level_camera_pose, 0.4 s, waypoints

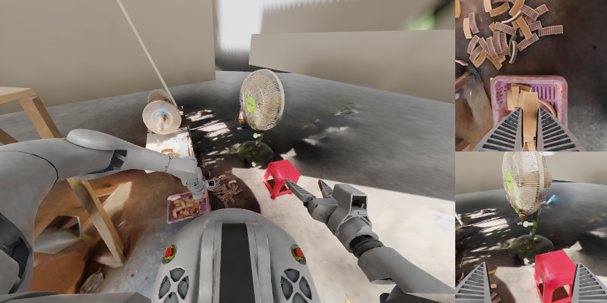R 301 424 294, 2 38 93, 100 1 -3, 119. L -169 776 425, -5 97 25, 24 25 -94, 19. Base. Camera 979, 0 67 74, 100 0 0
R575606324502538593600501497119 L458694356495597525524525406019 B500500500

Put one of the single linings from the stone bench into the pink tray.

L453718359490595529522531407001
